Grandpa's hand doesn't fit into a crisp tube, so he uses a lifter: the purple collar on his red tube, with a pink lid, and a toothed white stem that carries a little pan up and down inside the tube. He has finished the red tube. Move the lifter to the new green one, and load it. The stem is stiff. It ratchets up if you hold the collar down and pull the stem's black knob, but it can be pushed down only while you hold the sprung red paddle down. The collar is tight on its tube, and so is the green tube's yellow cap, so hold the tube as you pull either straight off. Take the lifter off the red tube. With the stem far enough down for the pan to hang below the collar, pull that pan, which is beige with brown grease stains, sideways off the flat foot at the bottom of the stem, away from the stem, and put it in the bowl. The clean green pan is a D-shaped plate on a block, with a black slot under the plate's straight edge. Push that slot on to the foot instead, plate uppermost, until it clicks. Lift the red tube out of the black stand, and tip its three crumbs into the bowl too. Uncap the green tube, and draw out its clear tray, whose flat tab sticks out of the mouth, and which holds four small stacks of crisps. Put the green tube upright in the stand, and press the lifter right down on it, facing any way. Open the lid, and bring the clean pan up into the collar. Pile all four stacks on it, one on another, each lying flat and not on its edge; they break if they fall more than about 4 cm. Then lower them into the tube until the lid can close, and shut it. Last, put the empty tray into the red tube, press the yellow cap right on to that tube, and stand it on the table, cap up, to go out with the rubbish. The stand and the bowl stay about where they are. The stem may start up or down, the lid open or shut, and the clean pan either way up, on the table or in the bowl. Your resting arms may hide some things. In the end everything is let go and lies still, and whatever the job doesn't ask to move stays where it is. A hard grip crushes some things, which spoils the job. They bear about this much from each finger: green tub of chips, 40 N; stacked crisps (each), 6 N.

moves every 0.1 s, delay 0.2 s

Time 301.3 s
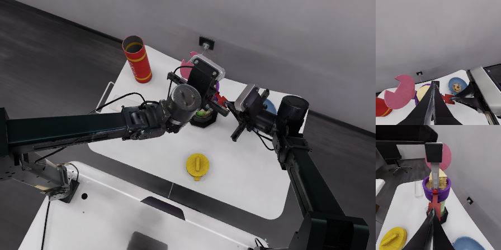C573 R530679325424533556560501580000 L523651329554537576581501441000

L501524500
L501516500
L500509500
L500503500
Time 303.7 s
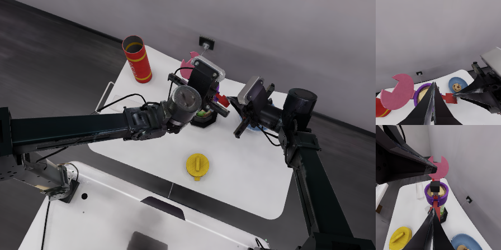C573 R531670325425536556561503579000 L523652330554537575581501441000

R498489501504498502500
R498489500504498502500
R498489500504498501500
R498490500503498502500
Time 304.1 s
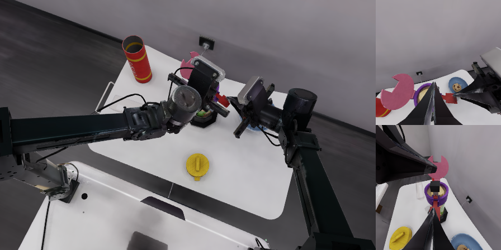C573 R531670325426536556561503579000 L523652330554537575581501441000

R498490500503498502500
R507489491502501501500 L486503497499502498500
R516488483502503501500 L472506493498504497500
R521486479502505500500 L467505492497505495500
R512488487503502500500 L482500496498504496500
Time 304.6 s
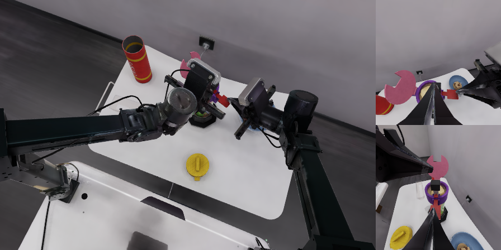C573 R533670323427536558563503578000 L519654328555538574580501440000

R511492488503503500500 L482502501500507497500
R517495486503506500500 L475505503502511497500
R523493485503509500500 L468505506504512496500
R524496486504508500500 L473505511506512496500
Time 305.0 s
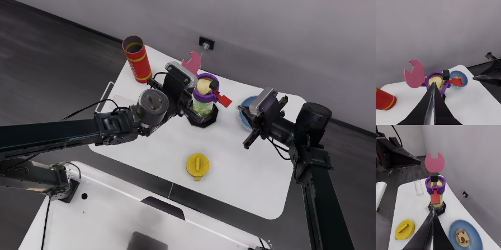C573 R539670317431538562568503573000 L508656327561537570576497435000

R524500486504507501500 L477507516507512497500
R523501486504506501500 L478508518508513498500
R524498483505504502500 L493503518506509499500
R525497481506502502500 L510498516504506499500
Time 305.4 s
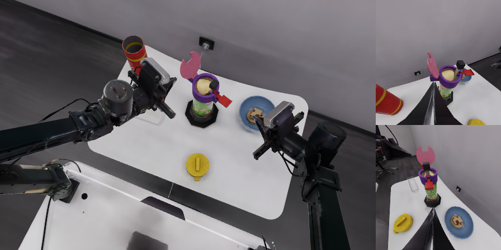C573 R550673311441538571577503563000 L495661333570532564568498426000

R519496483505500501500 L515496512502504498500
R507494491504498501500 L517495514502503498500
R498492497504496501500 L520494517
R496491499504497501500 L522491504
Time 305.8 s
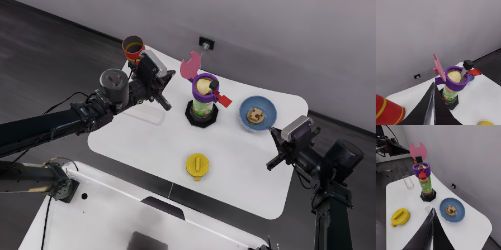C573 R560675305445537575582503558000 L497662339574530561564500423000

R497491500504497501500 L522488490
R497491500504497501500 L523491483
R497490500504497501500 L523497482
R498491500504498500500 L523505482
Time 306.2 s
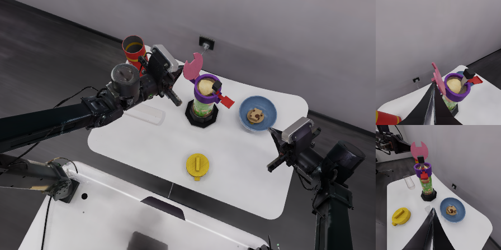C573 R560675305444536575581503559000 L504658339574528561563502422000

R497491500503498500500 L522509482
R498491501503498500500 L520514484
R498491501503498501500 L519516486
R499491501504498500500 L515522490
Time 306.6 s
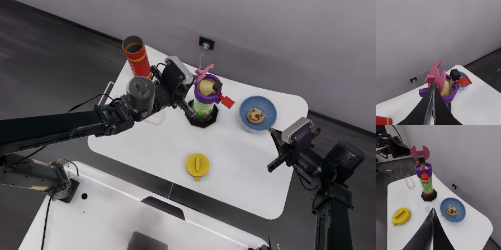C573 R560675304444536575581503559000 L512660332574529561563502422000

R499491501504498500500 L512525492
R498491501504498500500 L506521496499500500500
R498491501504498501500 L502515498498500501500
R498491501504498501500 L500511499498500501500
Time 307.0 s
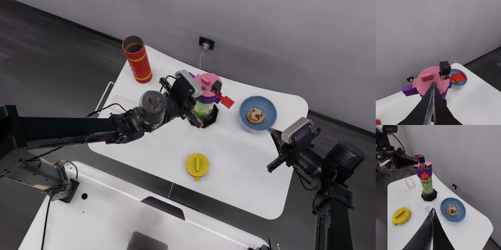C573 R560675304444536575581503559000 L517669328574529560563502422000

R498491501503498501500 L499515499498500503500
R498491501503498501500 L498518498497500505500
R498491500503498501500 L497521498497501506500
R498491501503498501500 L497522497497501506500
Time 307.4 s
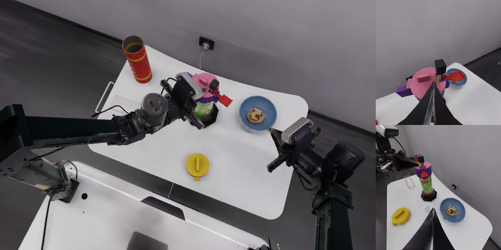C573 R560675304444536575581502559000 L517670328574529561563501422000

R498491501503498501500 L497522497496501507500
R498491501503498501500 L498518498497501505500
R498491501503498501500 L499514498498501504500
R498491501503498501500 L500508499499501502500
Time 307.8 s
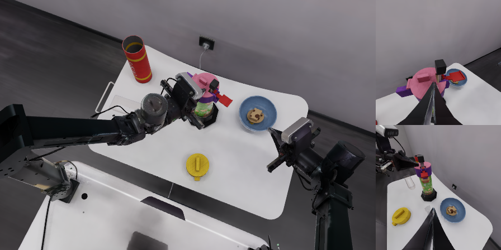C573 R560675304444536575581503559000 L517670328574528561563501422000

R498493500503498501500 L501503500499501501500
R499495500 L501496500
R500496500 L500491500499500501500
R499497500 L501487500
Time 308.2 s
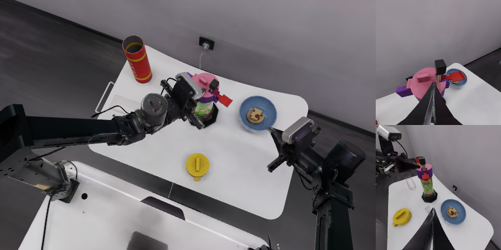C573 R559674305443534574580502560000 L517670328574529561563502422000

R499497500 L501490500
R500497500 L501493500
R500498500 L501493500500501499500
R499497500 L502490500
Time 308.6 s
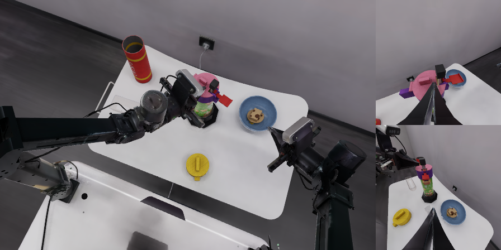C573 R559673305443534575580502560000 L517667328574530561563502422000

R499497500 L502490500
R500498500 L502490500
R500498500 L502491500
R500498500 L502494500
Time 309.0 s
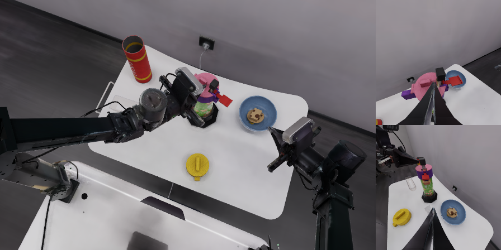C573 R559673305443534575580502560000 L517664328574529561563502422000

R499498500 L501497500
R499497500
R500498500 L502498500
R500498500 L502498500
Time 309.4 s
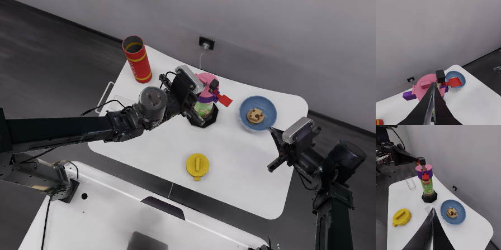C573 R559673305443534575580502560000 L517662328574529561563502422000

R499498500 L501499500
R499498500 L501499500
R500498500 L502498500
R500498500 L502498500
R500498500 L502499500
R499498500 L502499500
R499498500 L502498500
R500498500 L502498500
R500498500 L488505499495495498514
R499498500 L474511499491490497512
R499498500 L475511500491490498509
R500498500 L474513500490490498500
R500498500 L469516500488489498500
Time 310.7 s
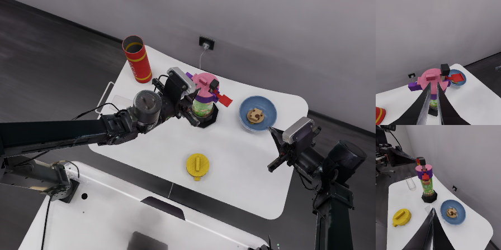C573 R559673305443534575580502560000 L511664328570532564569496427012

R499498500 L475514501490490498500
R499498500 L475514502489489498513
R500498500 L471517503487487498513
R500498500 L478514502490490498507
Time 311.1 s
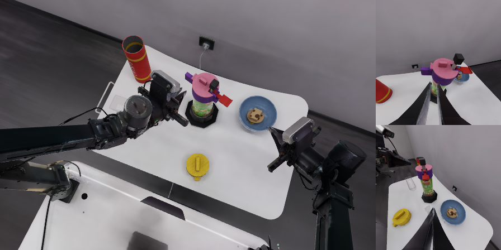C573 R559673305443534575580502560000 L501669328562539568577486438016

R500498500 L477516503489490498500
R500498500 L472518503487487498500
R499498500 L467521504485485498514
R499498500 L467523505484484498514
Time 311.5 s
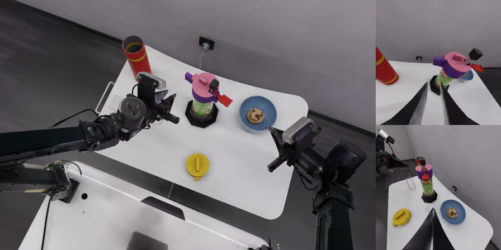C573 R559673305443534575580502560000 L492674328554547570584476452025

R500498500 L469522505484484497507
R500498500 L470522504484485497500
R499498500 L471522504484485497512
R499498500 L473522504483485497512
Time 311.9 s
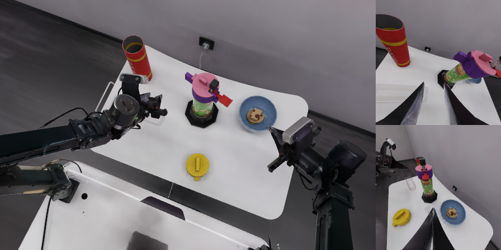C573 R559673305443534575580502560000 L479681331541558570591467475038

R500498500 L474521503483485497516
R500498500 L476519504483486496510
R499498500 L477519504483486496505
R499498500 L478519504483486496500
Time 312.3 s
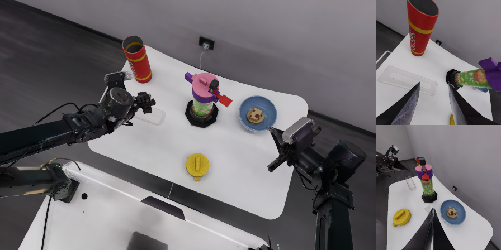C573 R559673305443534575580502560000 L468688333530570565592461501056

R500498500 L479518504483486497512
R500498500 L480518504483486497512
R500498500 L481517503483485497506
R500498500 L481517503483485496500
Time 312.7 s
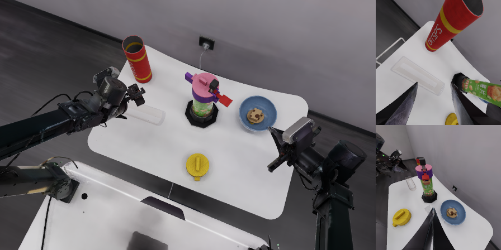C573 R559673305443534575580502560000 L459694336521581554588459526067

R499498500 L482516503483486496513
R499498500 L482515503482486496513
R500498500 L483514502482486496507
R500498500 L484514501482486497500
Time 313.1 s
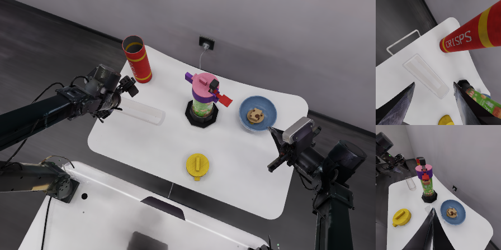C573 R559673305443534575580502560000 L451700338516590541578463550079

R499498500 L485513500482486497500
R499498500 L485512500482485496500
R500498500 L485511500482485496500
R500498500 L486510499483486497500
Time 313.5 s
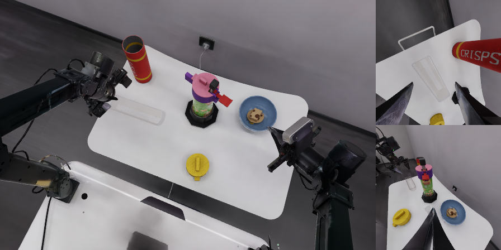C573 R559673305443534575580502560000 L445704340513596525566473570082

R500498500 L492507497488491498500
R500498500 L493506496488492498500
R499498500 L493505498488491497500
R499498500 L492506498488491497500
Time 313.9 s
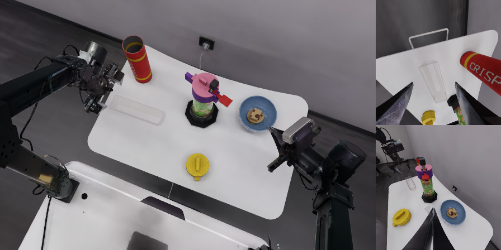C573 R559673305443534575580502560000 L440707342513598511553483583082

R500498500 L495504496491494498500
R500498500 L496504496491494498500
R499498500 L495504497490493498500
R499498500 L493505497489492498500
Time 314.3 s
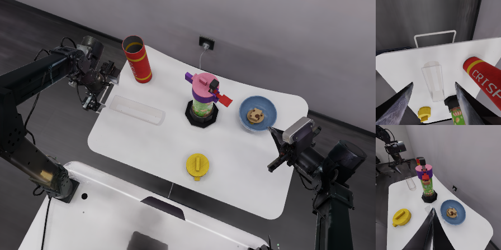C573 R559673305443534575580502560000 L437708342515599502545491589082

R500498500 L494504495489493498500
R500498500 L497503495492496499500
R500498500 L500502495495498499500
R499498500 L501502495497499499500
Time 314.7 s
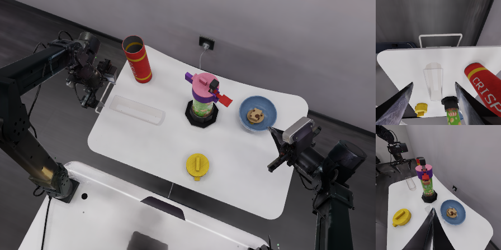C573 R559673305443534575580502560000 L435709343516598495537499593082

R499498500 L501502495497499499500
R500498500 L501502495497499499500
R500498500 L501502496
R500498500 L500502496
R499498500 L500502495
R499498500 L500502495
R500498500 L501502496
R500498500 L501501496
R499498500 L500501496
R499498500 L501501496
R500498500 L503513494
R500498500 L506524493
R500498500 L506529494
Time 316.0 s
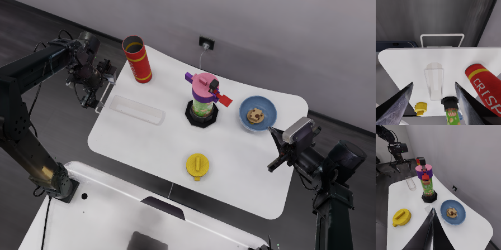C573 R559673305443534575580502560000 L435709342517598494536500593082

R500498500 L506527496
R499498500 L505525497
R499498500 L505525497
R500498500 L504516497
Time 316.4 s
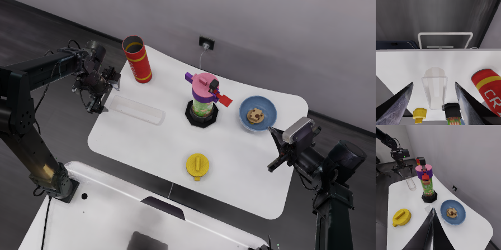C573 R559673305443534575580502560000 L436719341517598493536501593082

R500498500 L502507497
R499498500 L501502497498499499460
R499498500 L501502496498499499460
R500498500 L501502496498499499460
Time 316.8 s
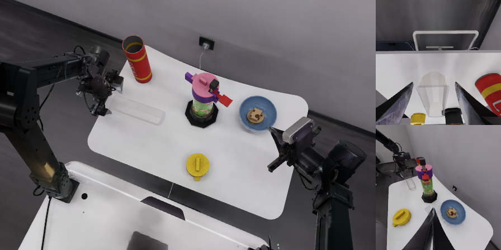C573 R559673305443534575580502560000 L437723341517598493536500593076

R500498500 L501502496498500499460
R499498500 L501502496498500499460
R499498500 L500502496498500499460
R500498500 L501502496
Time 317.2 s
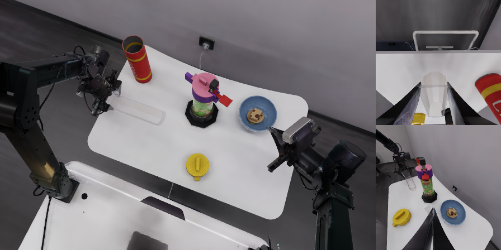C573 R559673305443534575580502560000 L437724341517598494536500593051

R500498500 L501502496
R500498500 L501502496
R500498500 L501502496
R499498500 L501502496
R499498500 L501502496
R500498500 L500479496
R500498500 L500456496
R499498500 L500440503504502503490
R499498500 L499440508508504507490
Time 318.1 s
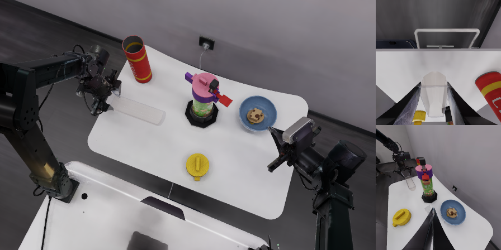C573 R559673305443534575580502560000 L438720341518598492536501593051

R500498500 L498442511511506511490
R500498500 L497443513514507513490
R500498500 L499443514515507513490
R500498500 L500444514516507514490
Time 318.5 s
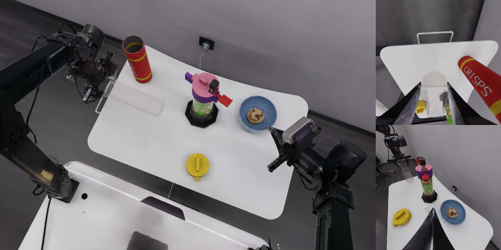C573 R559673305443534575580502560000 L439697345511599503541493591051

R499498500 L501445514516507515490
R499498500 L501445513515507515490
R500498500 L502446513515507515490
R500498500 L502448513515507516490
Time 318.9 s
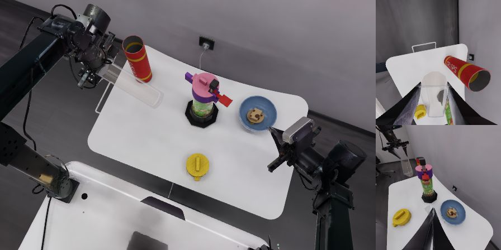C573 R559673305443534575580502560000 L442675351498597522552482584051

R499498500 L503452513515507516490
R499498500 L503454513515507516490
R500498500 L503456513516507517490
R500498500 L504458513516507517490
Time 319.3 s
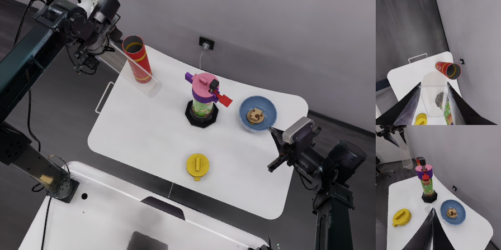C573 R559673305443534575580502560000 L446656355486590541563476574051

R500498500 L504461513515506517490
R500498500 L504462513515506517490
R499498500 L504465513516507517490
R499498500 L504466513516507516490
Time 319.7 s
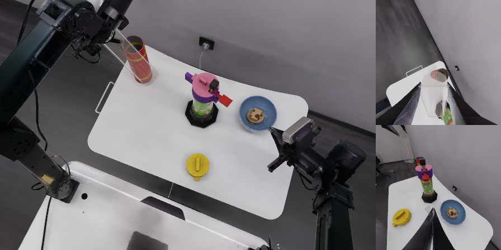C573 R559673305443534575580502560000 L450641360476577559575476562051

R500498500 L506466515517507516490
R500498500 L506466514518507515490
R499498500 L506470514518507515490
R499498500 L506471514518506515490
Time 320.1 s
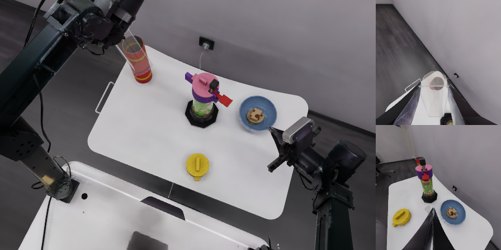C573 R559673305443534575580502560000 L455632364471561573585482549051

R500498500 L506475514518506515490
R500498500 L506478513517507514490
R500498500 L505478512517507513490
R499498500 L505479511516506511490
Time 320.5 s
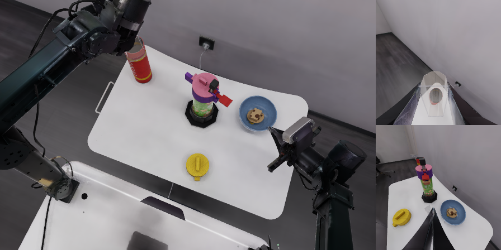C573 R559673305443534575580502560000 L459627368471542586593492536051

R499498500 L503481508513503508490
R500498500 L500487504509501504490
R500498500 L497492501506499502490
R500498500 L497496500505499501490
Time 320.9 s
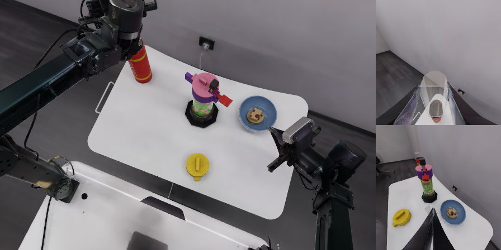C573 R559673305443534575580502560000 L462625372475526593597500526051

R500498500 L497497501504499500490
R499498500 L497496501504499499490
R499498500 L496493500504499499490
R500498500 L497492500503499498490
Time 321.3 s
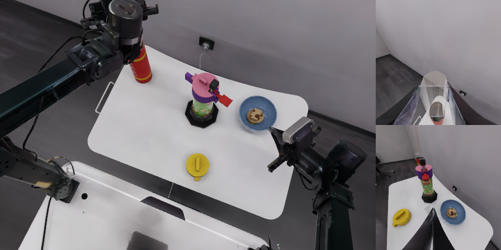C573 R559673305443534575580502560000 L462627372476523594597503525051

R500498500 L497490499503498498490
R499498500 L497490499503498498490
R499498500 L496490500503498498490
R500498500 L496490500503498498490
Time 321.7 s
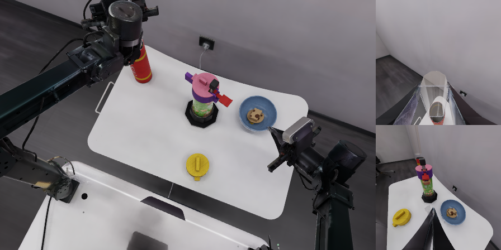C573 R559673305443534575580502560000 L462627372476522595597503524050

R500498500 L496490500503498498490
R500498500 L496490500503498498490
R500498500 L496490500503498498490
R499498500 L497491499503498498490
R499498500 L497492499502498498490
R500498500 L497495499
R500498500 L498497500
R499498500 L498498500
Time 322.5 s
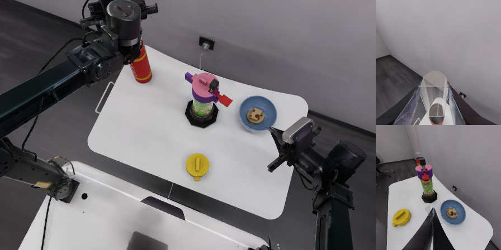C573 R559673305443534575580502560000 L462626372475520595597501525050

R499498500 L498498499
R500498500 L498499499
R500498500 L498499499
R500498500 L498499500
R500498500 L498499500
R499498500 L498498499
R499498500 L499498499
R500498500 L498499499
R500498500 L498498500
R500498500 L498505499
R500498500 L498512499
R499498500 L499515499
R499498500 L499514500
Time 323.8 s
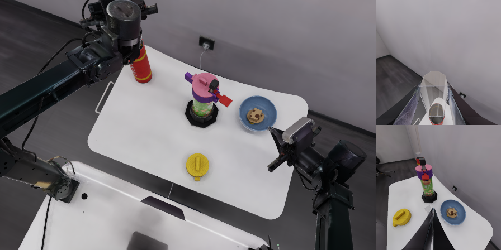C573 R559673305443534575580502560000 L462627372475521595597502525050

R500498500 L498513500
R500498500 L498513500
R499498500 L499513500
R499498500 L499514500
